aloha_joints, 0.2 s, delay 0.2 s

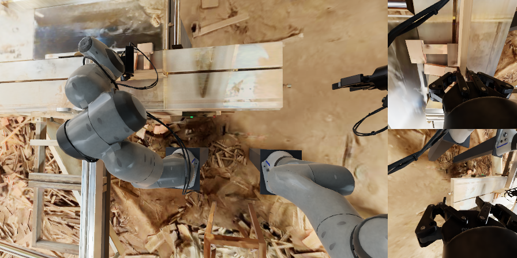R joints 4 -23 -39 -142 9 107 -35, 330 -408 378, -1 47 -88, 0 88 47, 88. L joints 8 20 22 -125 -12 143 -52, 491 539 213, 0 1 -100, -100 -1 0, 18. Camera 152 6 1148, 3 18 -98, 1 -98 -18
[0.132, 0.345, 0.381, -2.176, -0.213, 2.492, -0.902, 0.20, 0.062, -0.408, -0.686, -2.481, 0.154, 1.875, -0.602, 1.00]

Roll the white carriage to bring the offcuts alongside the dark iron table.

[0.139, 0.531, 0.339, -1.870, -0.245, 2.359, -0.933, 0.00, 0.062, -0.408, -0.686, -2.481, 0.154, 1.875, -0.602, 1.00]
